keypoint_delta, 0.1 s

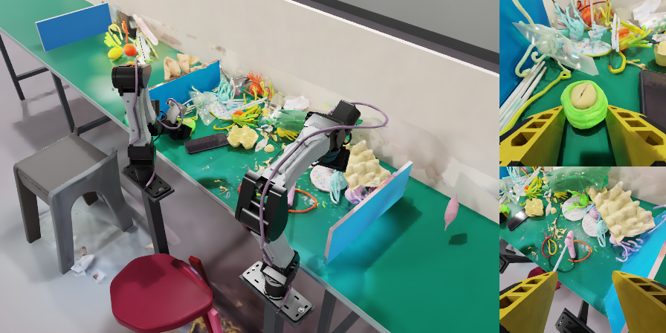R 202 773 929, 4 80 59, 96 13 -25, 74. L -252 1006 1408, 61 45 65, 73 -1 -68, 51. Camera 1031, 0 65 76, 100 0 0

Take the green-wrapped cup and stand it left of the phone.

R503502502498501500506502494 L498502497493498510500497499
